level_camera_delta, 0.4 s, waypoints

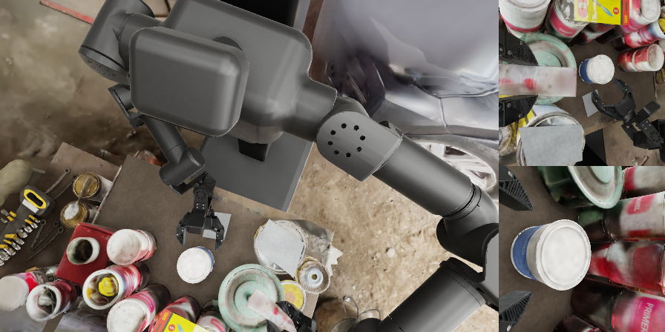R -176 990 -67, -12 60 -79, -99 -3 13, 107. L 68 775 -211, -44 85 28, 53 0 85, 45. Camera 1069, 0 97 22, 100 0 0

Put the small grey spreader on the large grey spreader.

R529525543508505499501 L500500500500500500482
